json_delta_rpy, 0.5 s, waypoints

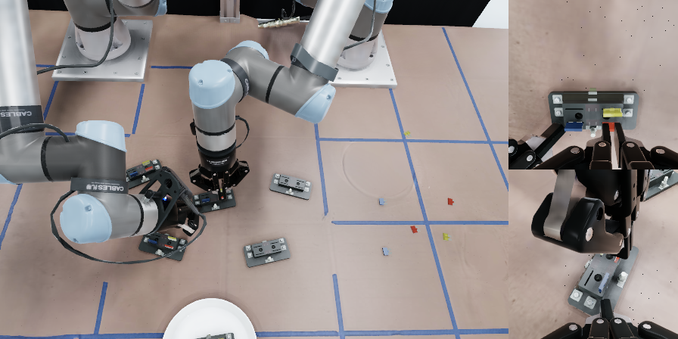R 529 -69 20, -41 48 -78, 76 65 0, 0. L 500 -11 43, 20 5 -98, -22 97 0, 7. Camera 871 14 798, -50 6 -86, 2 100 6

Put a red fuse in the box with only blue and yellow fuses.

{"right": {"position": {"x": -0.3, "y": -0.6, "z": 0.2}, "rotation": {"roll": 0.0, "pitch": 0.1, "yaw": 0.2}}, "left": {"position": {"x": 0.0, "y": 0.0, "z": 14.0}, "rotation": {"roll": 0.3, "pitch": 0.3, "yaw": 0.0}, "grip": 0.37}}
